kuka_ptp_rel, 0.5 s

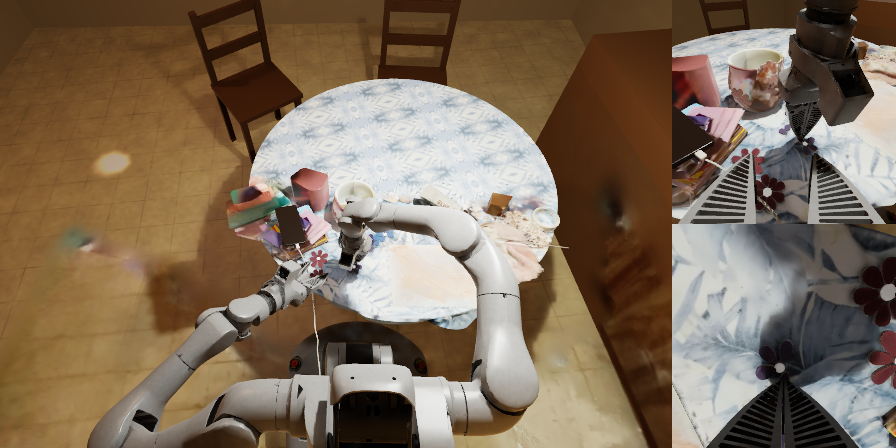R joints 28 -6 -127 -73 6 7 56, 544 17 19, 14 -3 -99, 30 95 2, 0. L joints 109 63 -24 -148 -68 43 9, 437 138 143, 67 -47 -58, -57 -82 0, 59. Camera -122 35 1264, 54 3 -84, 2 -100 -3

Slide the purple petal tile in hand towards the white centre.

R: PTP_REL {A1 0.63, A2 0.07, A3 0.12, A4 -0.29, A5 0.20, A6 0.36, A7 0.54}
L: GRIP(60.5)
